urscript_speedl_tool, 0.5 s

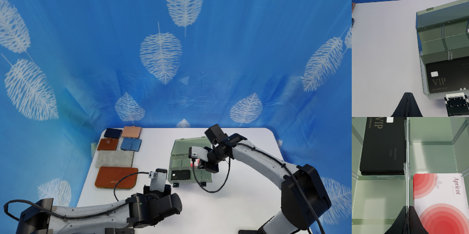R 92 761 327, -48 87 -2, 8 7 99, 2. L -78 737 256, 9 58 81, 99 1 -11, 0. Camera 864, -2 78 63, 100 2 0

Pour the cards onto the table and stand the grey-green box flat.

speedl(in_tool([0.000, 0.000, 0.000, 0.00, 0.00, 0.00]), a=5) # right
rq_move(255) # right
speedl(in_tool([0.000, 0.000, 0.000, 0.00, 0.00, 0.00]), a=5) # left
rq_move(255) # left
